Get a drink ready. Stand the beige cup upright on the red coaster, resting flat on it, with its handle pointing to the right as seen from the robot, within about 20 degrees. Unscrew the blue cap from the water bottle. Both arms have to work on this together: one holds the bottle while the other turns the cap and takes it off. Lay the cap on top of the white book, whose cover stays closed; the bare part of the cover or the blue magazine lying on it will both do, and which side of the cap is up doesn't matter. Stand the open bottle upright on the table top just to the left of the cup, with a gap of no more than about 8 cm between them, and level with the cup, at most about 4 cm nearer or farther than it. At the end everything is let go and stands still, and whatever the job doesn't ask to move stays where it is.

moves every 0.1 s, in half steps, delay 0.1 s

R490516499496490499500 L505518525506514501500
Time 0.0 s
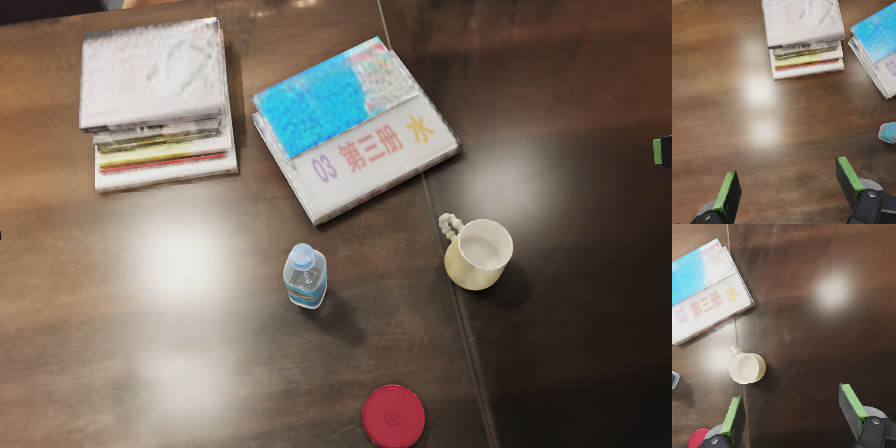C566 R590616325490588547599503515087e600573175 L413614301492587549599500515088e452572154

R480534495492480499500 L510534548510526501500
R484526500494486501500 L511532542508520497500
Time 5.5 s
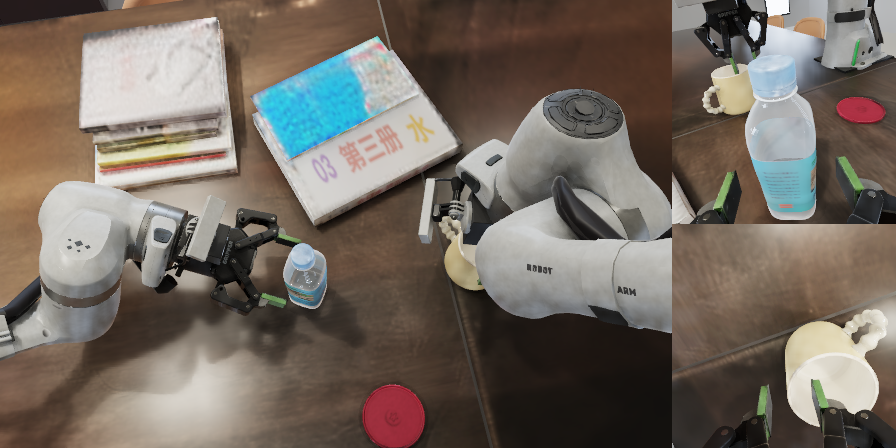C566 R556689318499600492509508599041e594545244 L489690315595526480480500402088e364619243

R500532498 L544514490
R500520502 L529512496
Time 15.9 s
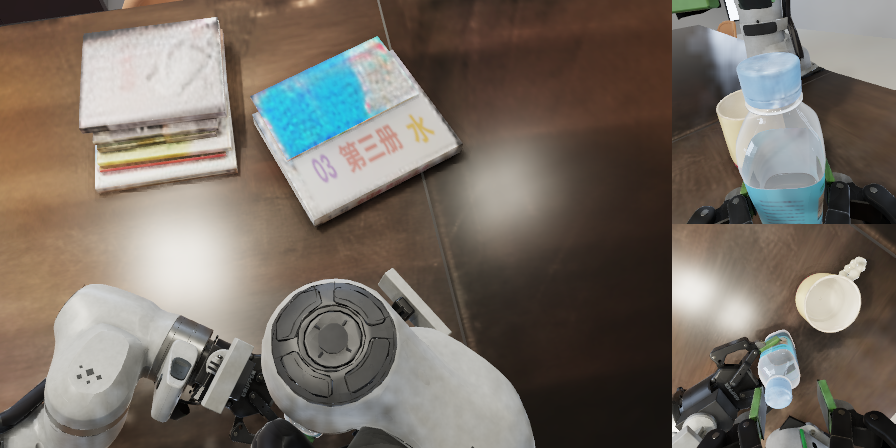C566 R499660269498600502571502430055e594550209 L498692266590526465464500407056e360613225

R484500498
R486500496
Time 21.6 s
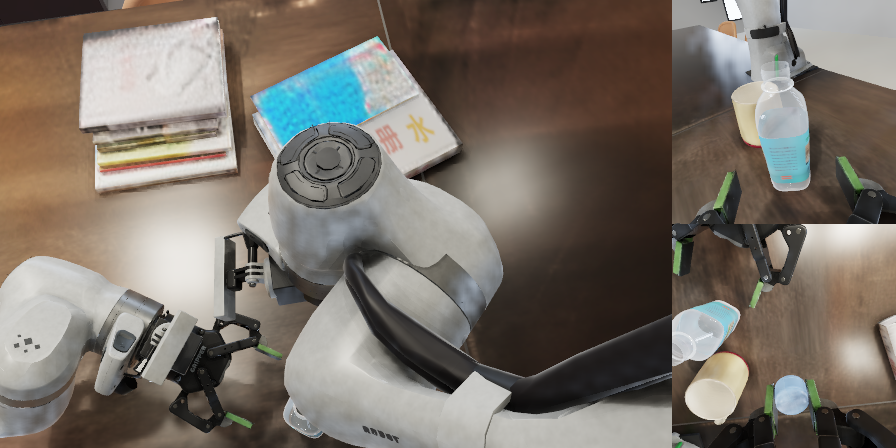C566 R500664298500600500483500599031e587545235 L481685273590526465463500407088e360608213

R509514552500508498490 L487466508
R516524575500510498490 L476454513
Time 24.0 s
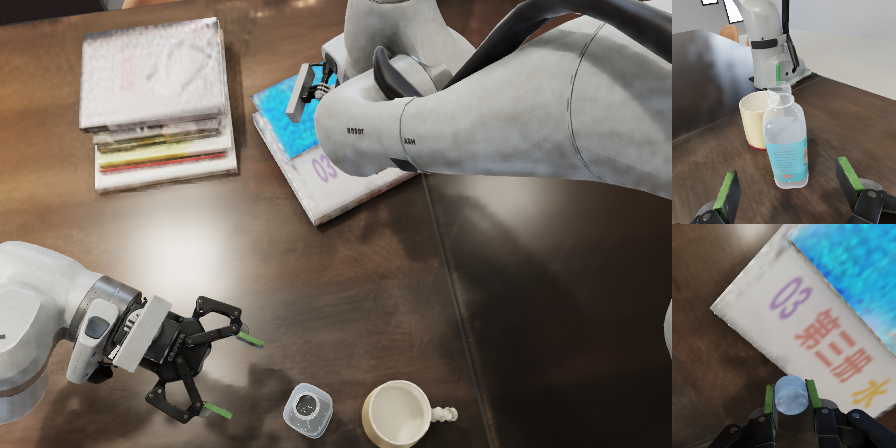C566 R515686362500600500516500599031e567558274 L477678275590526464463500407088e361607207

R508522543500506500490
R514532560500508500490
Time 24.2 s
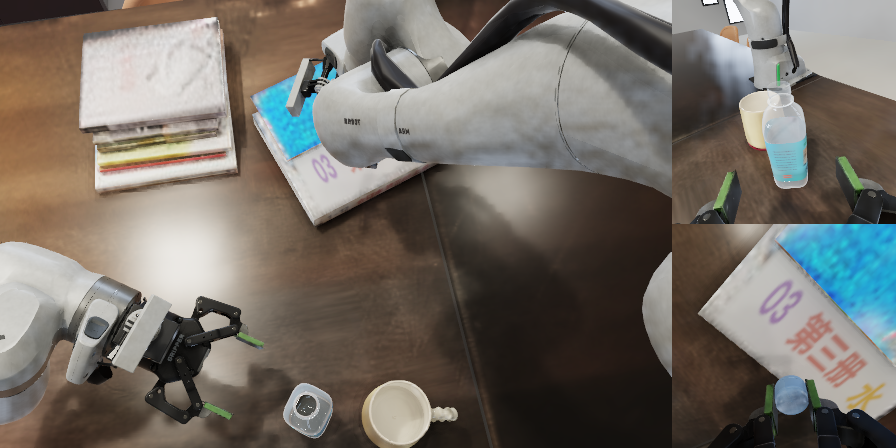C566 R516687365500600500517500598031e566560277 L477678275590526464463500407088e361607207

R507526541
R497522520
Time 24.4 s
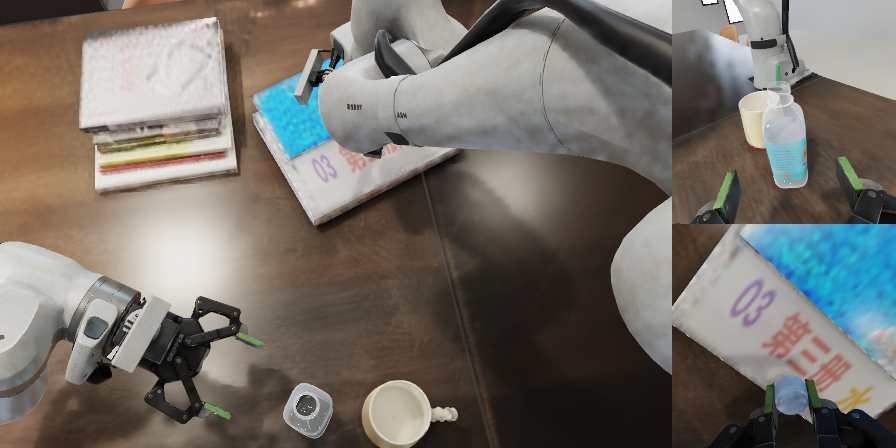C566 R518691371501600501520499598031e565563281 L477678275590526464463500407088e361607207

R498522512
R504532519
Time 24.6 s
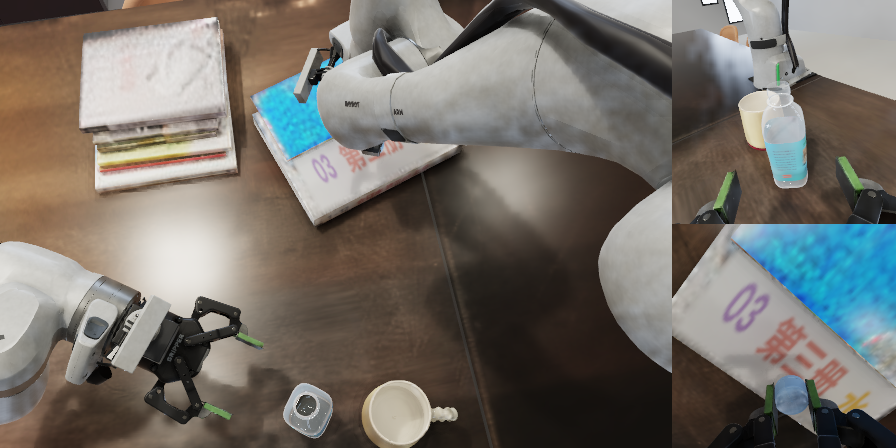C566 R517693372501600500520499598031e564565283 L477678275590526464463500407088e361607207

R504528519
R500518512
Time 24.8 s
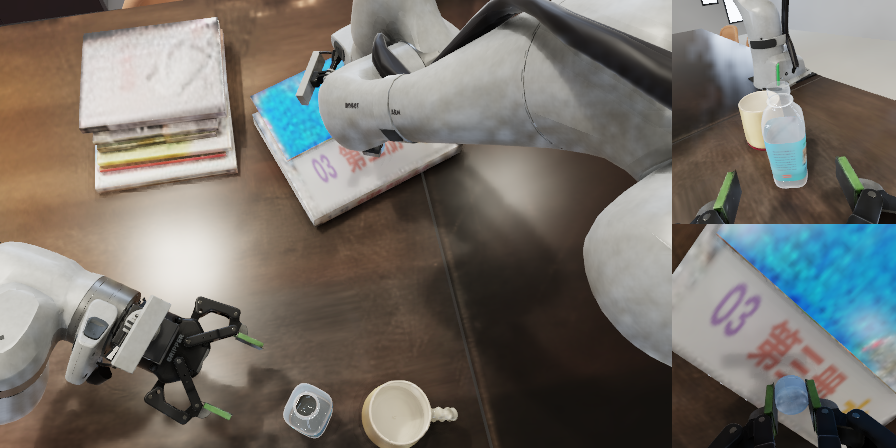C566 R518696374501600500520499598031e563567285 L477678275590526464463500407088e361607206

R499512510
R499510508
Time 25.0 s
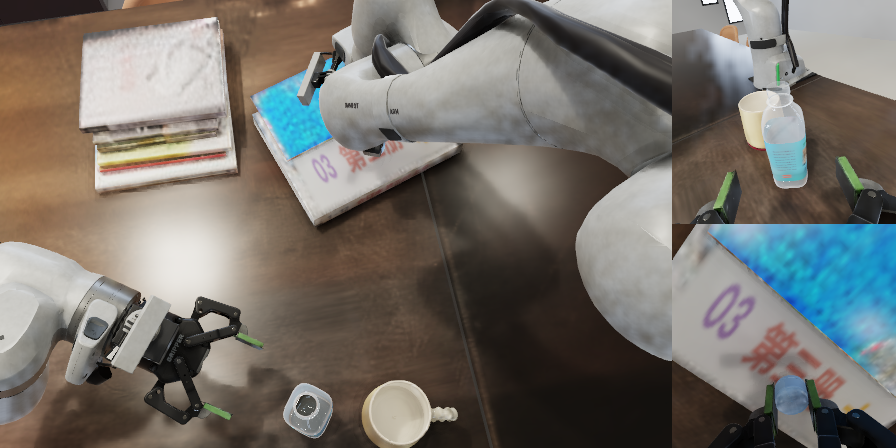C566 R518697375501600501520499598031e563568286 L477678275590526464463500407088e361607206

R501512506
R500512502
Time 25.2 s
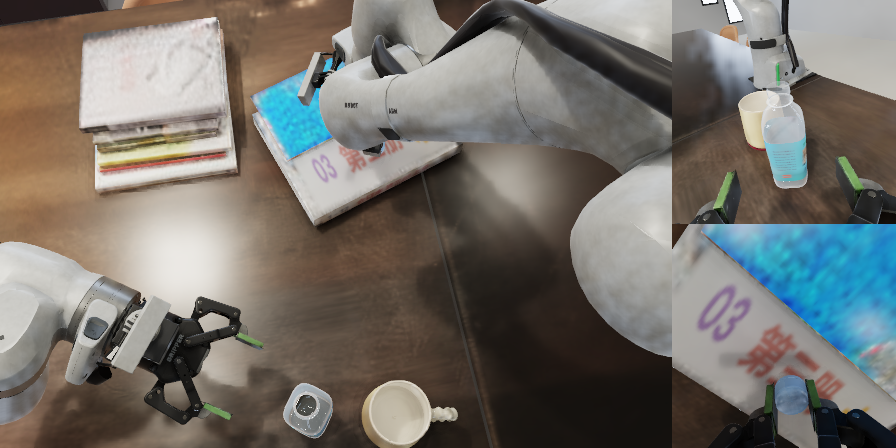C566 R518699376501600500520499598031e563568287 L477678275590526464463500407088e361607206

R500516502
R498518502
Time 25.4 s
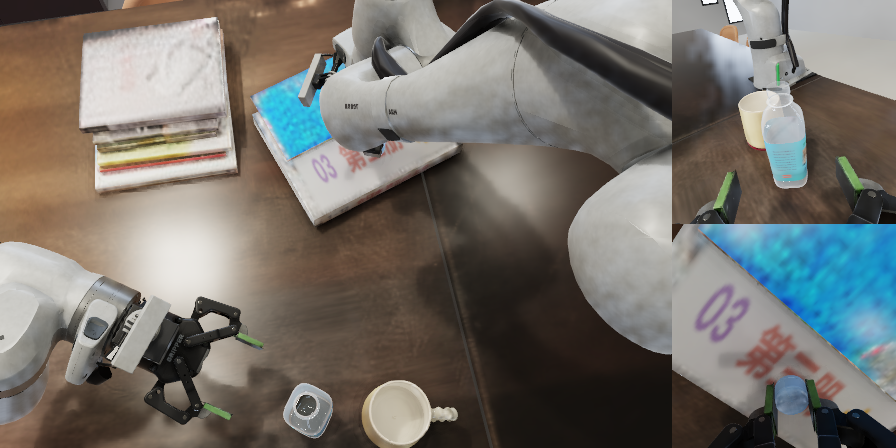C566 R518700376501600500520499598031e563569287 L477678275590526464463500407088e361607206

R500510502
R498504502
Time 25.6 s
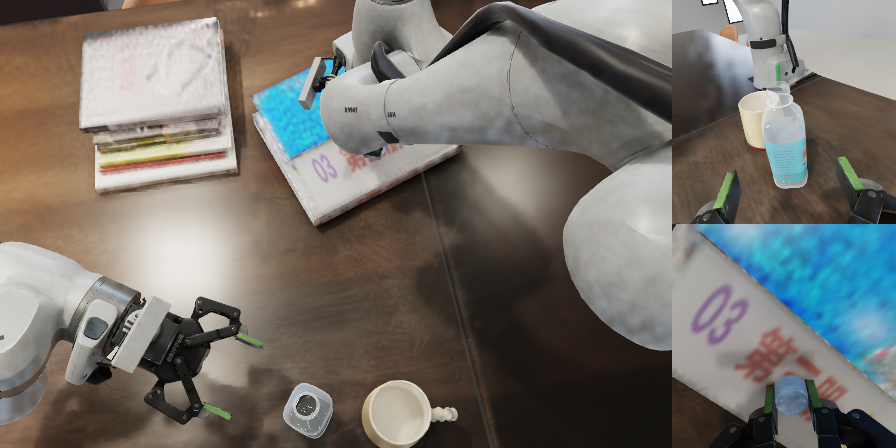C566 R518701376501600500520499598031e562570288 L477678275590526464463500407088e361607206

hold
hold
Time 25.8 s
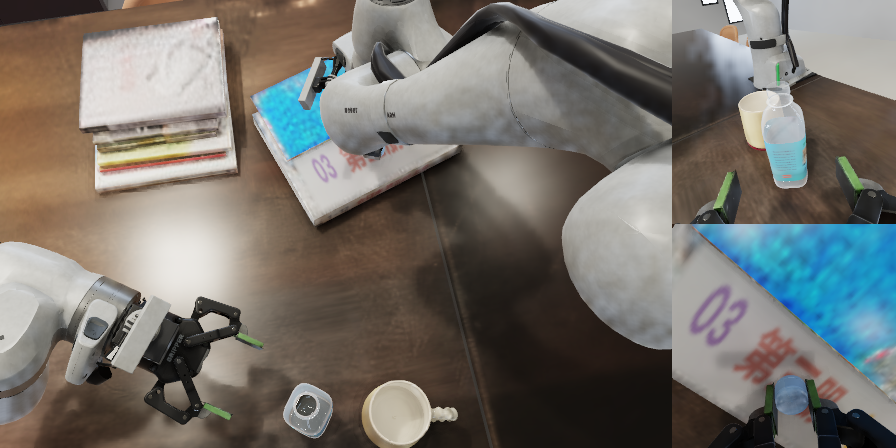C566 R518701376501600501520499598031e562570288 L477678275590526464463500407088e361607206

hold
hold
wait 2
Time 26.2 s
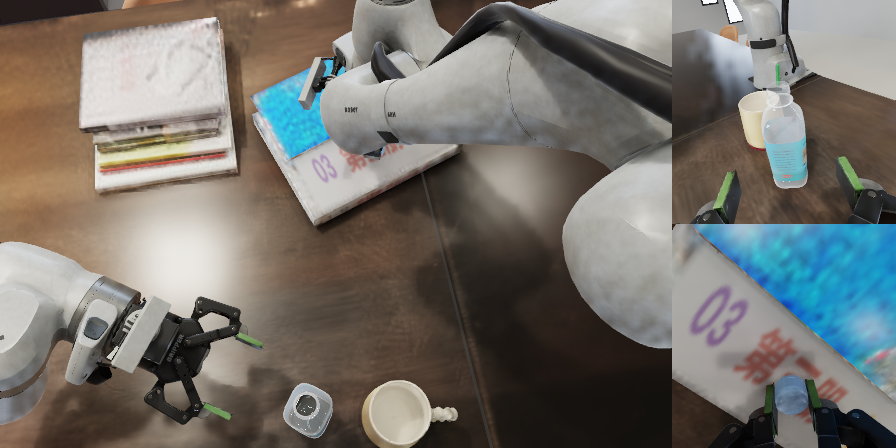C566 R518701376500600500520499598031e562570288 L477678275590526464463500407088e361607206

hold
hold
R500496500500500500540
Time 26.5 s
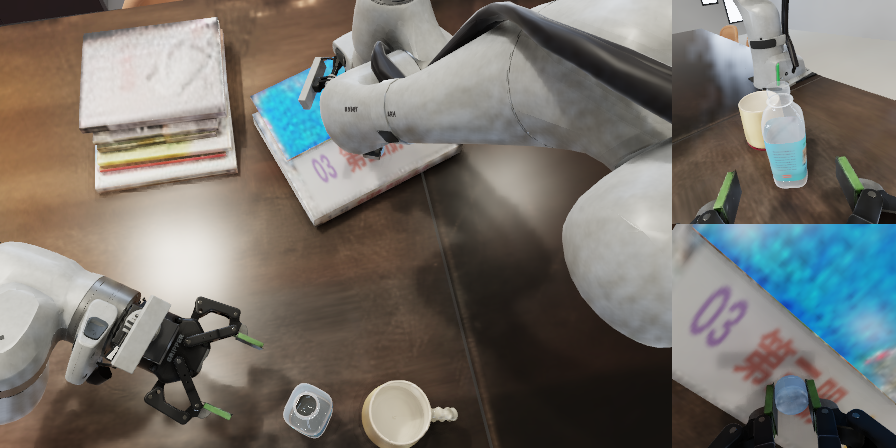C566 R518701376500600500520500598031e562570288 L477678275590526464463500407088e361607206

R500494500500500500540
R500464500500500500540
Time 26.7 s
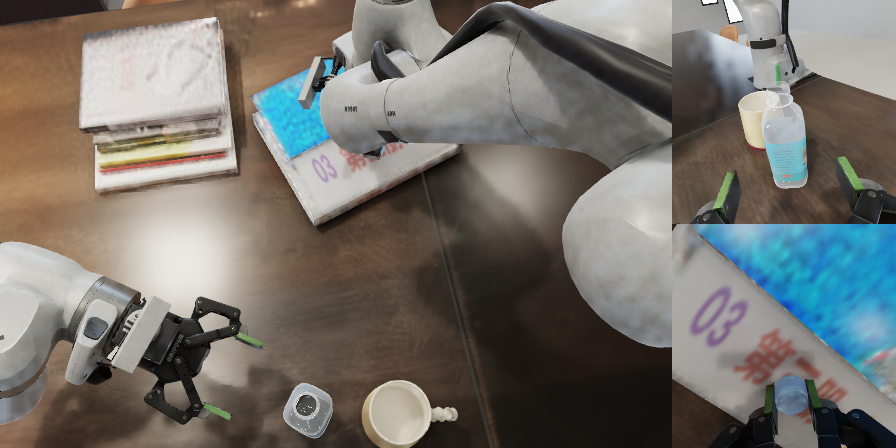C566 R518701376500600500520500598035e563570288 L477678275590526464463500407088e361607206

R502436498498500500540
R503406496498500500539
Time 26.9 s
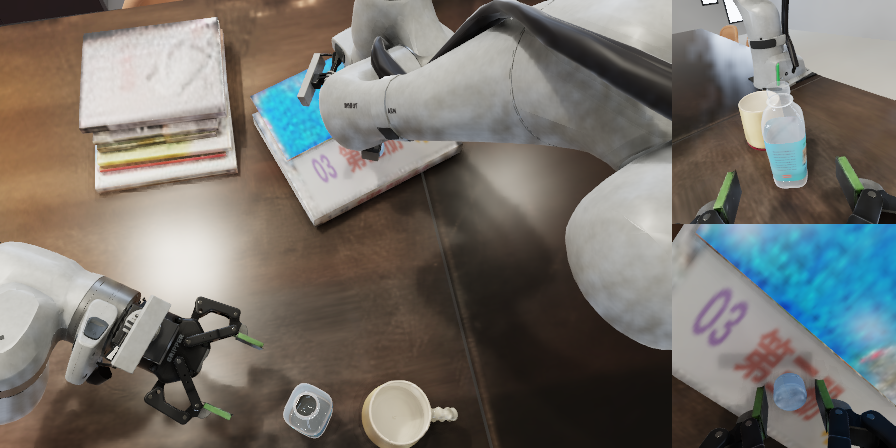C566 R518698377500600500520500598053e563568287 L477678275590526464463500407088e361607206

R504402497500500500529
R502416498500500500519
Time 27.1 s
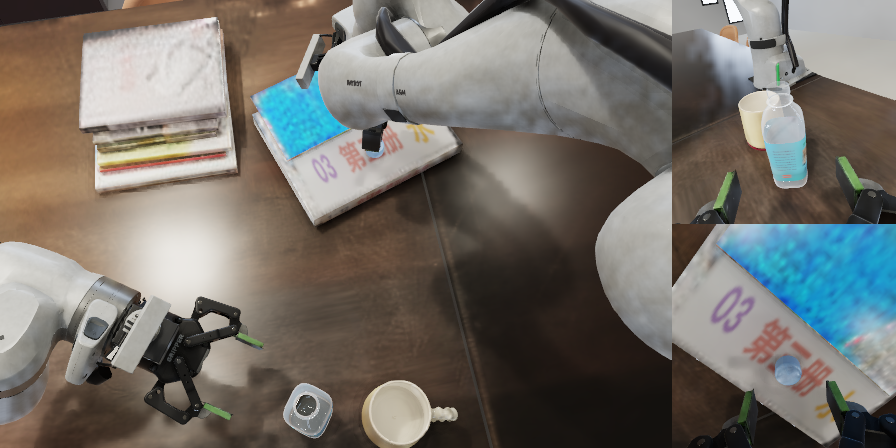C566 R518687377500600500520500598072e565565283 L477678275590526464463500407088e361607206

R504426497500500498510
R504462499
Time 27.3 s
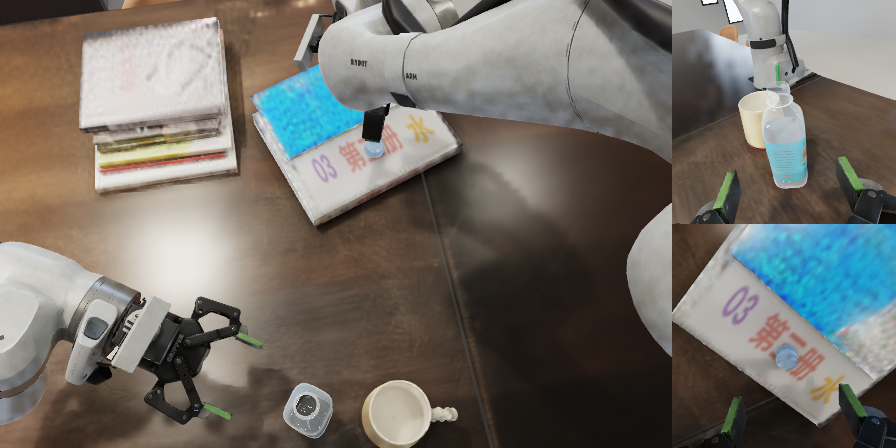C566 R518679376500600500520500598087e567562280 L477678275590526464463500407088e361607206

R504488499
R502508498
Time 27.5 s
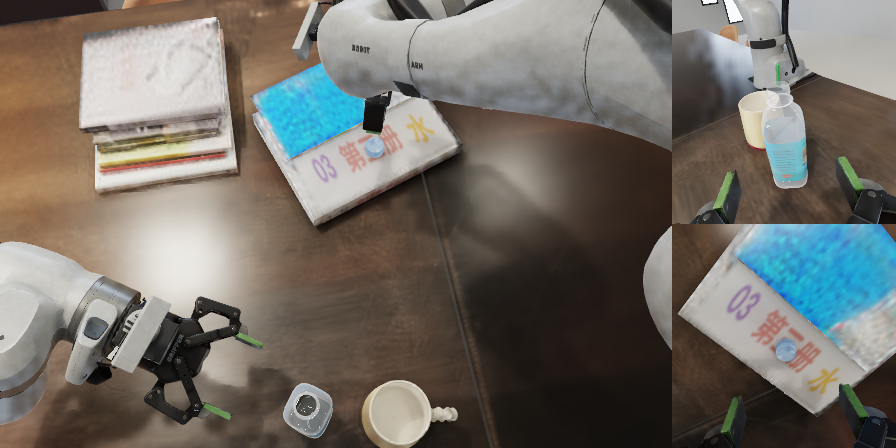C566 R518675376500600500520500598087e568561279 L477678275590526464463500407088e361607206

hold
hold
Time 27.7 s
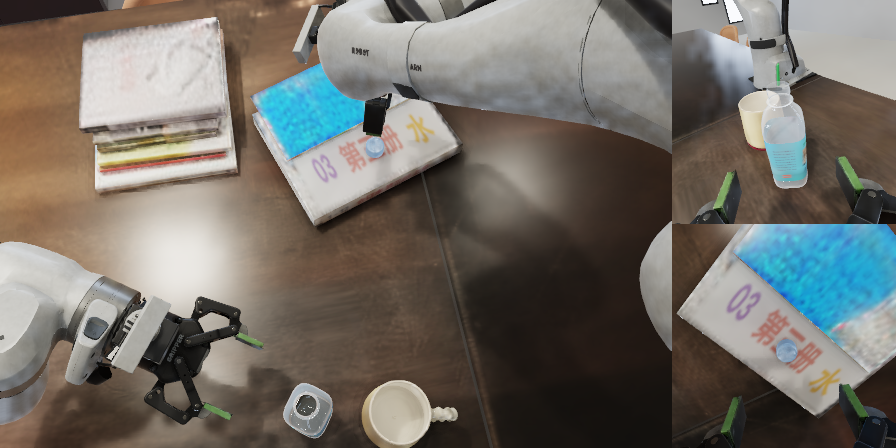C566 R518676376500600500520500598087e568561279 L477678275590526464463500407088e361607206

hold
hold
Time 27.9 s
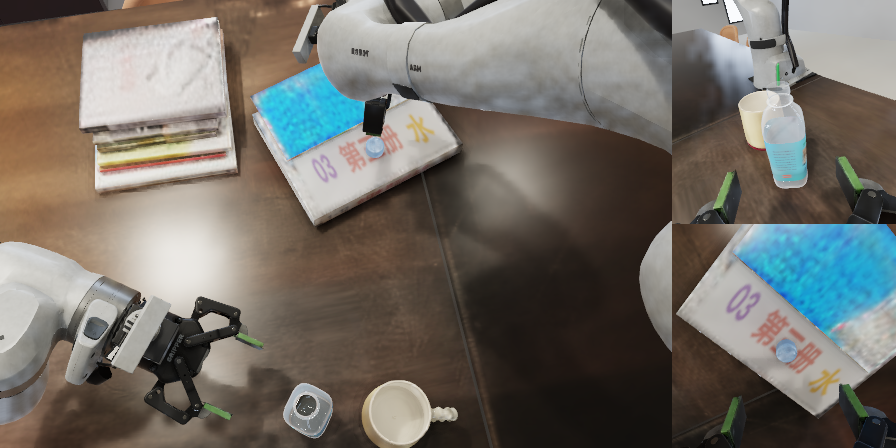C566 R518676376500600500520500598087e568561279 L477678275590526464463500407088e361607206

hold
hold
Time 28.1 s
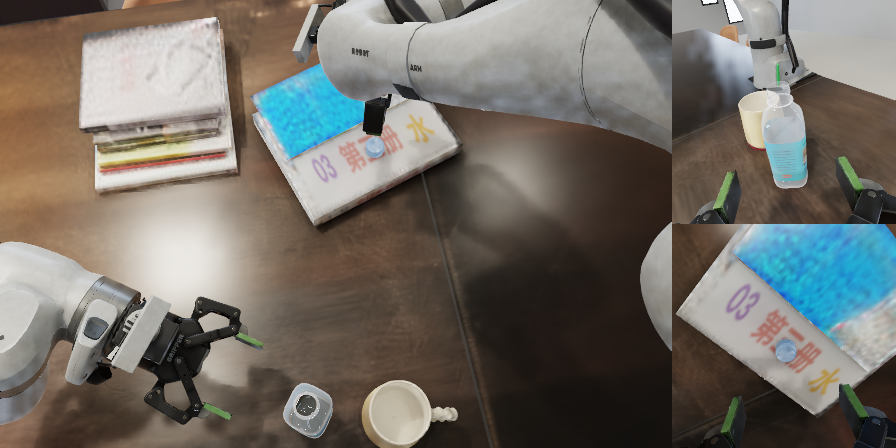C566 R518676376500600500520500598087e568561279 L477678275590526464463500407088e361607206

hold
hold
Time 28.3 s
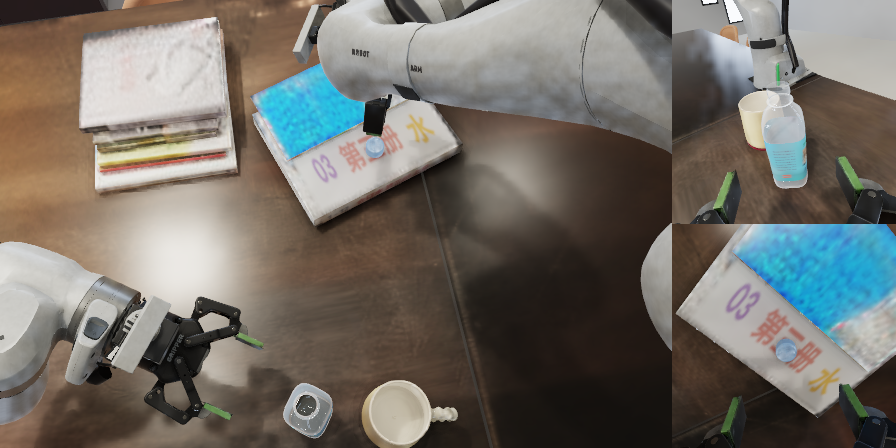C566 R518676376500600500520500598087e568561279 L477678275590526464463500407088e361607206

hold
hold
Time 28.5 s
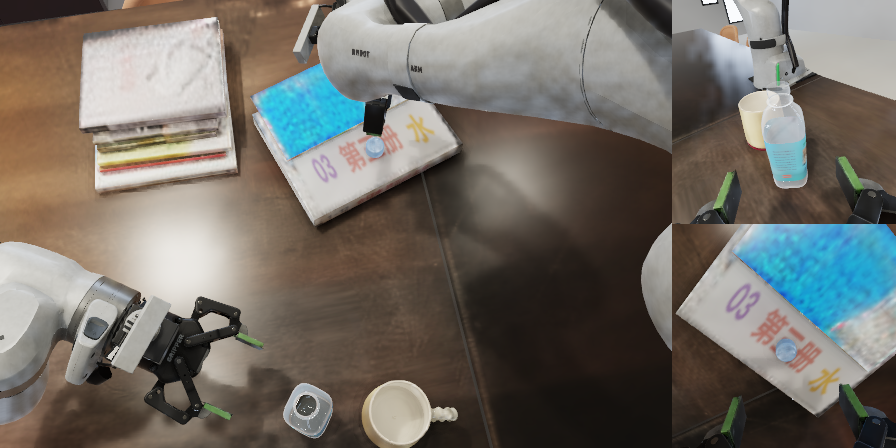C566 R518676376500600500520500598087e568561279 L477678275590526464463500407088e361607206

hold
hold
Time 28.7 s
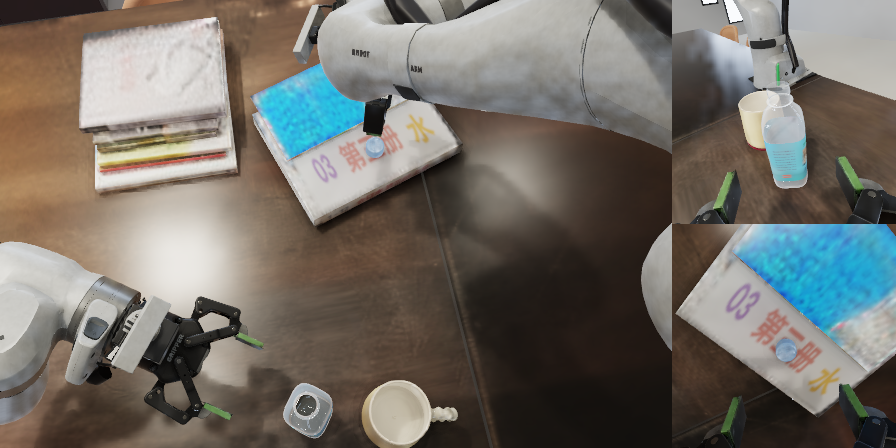C566 R518676376500600500520500598087e568561279 L477678275590526464463500407088e361607206

hold
hold
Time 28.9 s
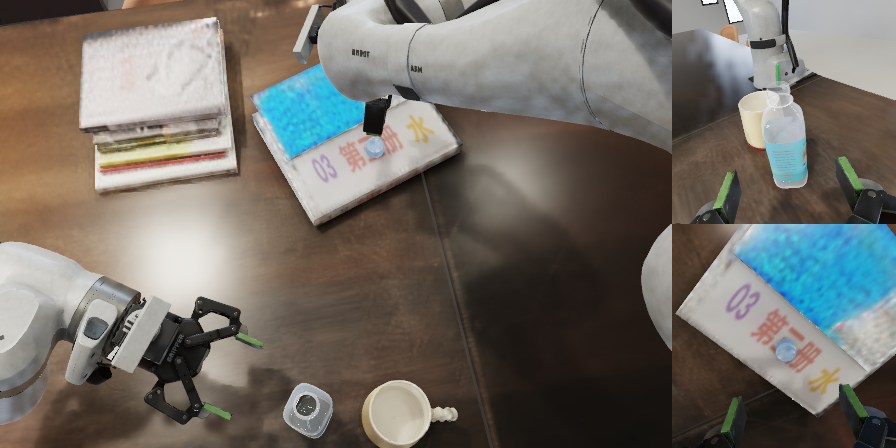C566 R518676376500600500520500598087e568561279 L477678275590526464463500407088e361607206

hold
hold
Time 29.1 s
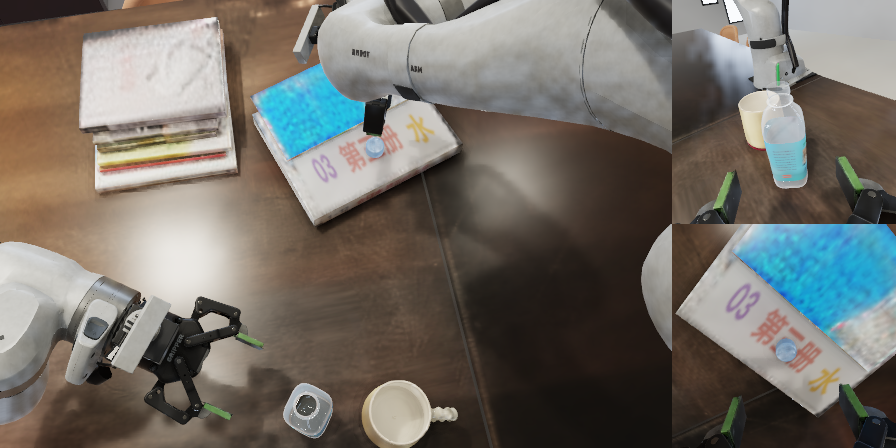C566 R518676376500600500520500598087e568561279 L477678275590526464463500407088e361607206

done
